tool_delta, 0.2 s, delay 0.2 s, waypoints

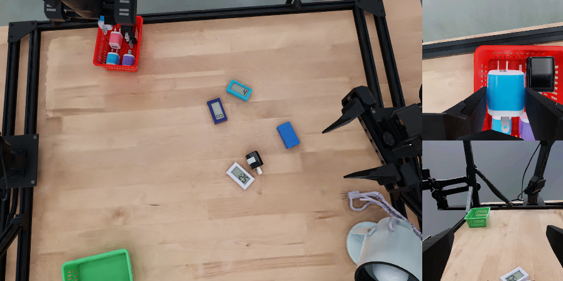R 220 502 88, -94 -2 -33, -33 8 94, 80. L -252 617 425, 1 96 28, 100 1 -6, 30. Camera 722, 0 98 21, 100 0 0

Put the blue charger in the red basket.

R500500500500500500500 L499500505500500499470
